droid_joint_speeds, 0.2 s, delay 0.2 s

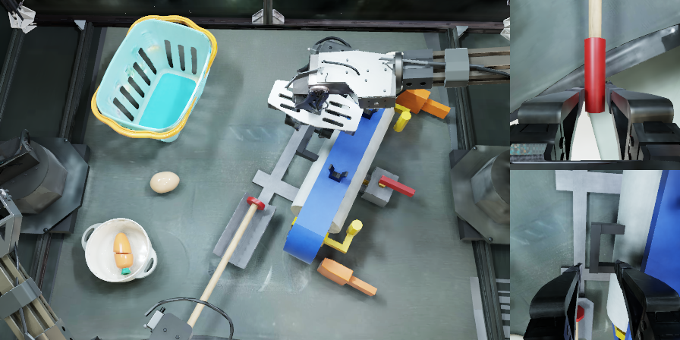R joints -5 12 4 -9 77 107, 81 -76 136, 13 -7 -99, -36 -93 1, 34. L joints -53 33 -7 18 78 -124, -317 158 63, 32 -14 -94, -44 -90 -1, 20. Camera -280 9 855, 36 2 -93, 2 -100 -1

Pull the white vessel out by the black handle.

[0.00, 0.08, 0.06, -0.03, -0.12, 0.06, 0.51, 0.00, 0.00, 0.00, 0.00, 0.00, 0.00, 1.00]
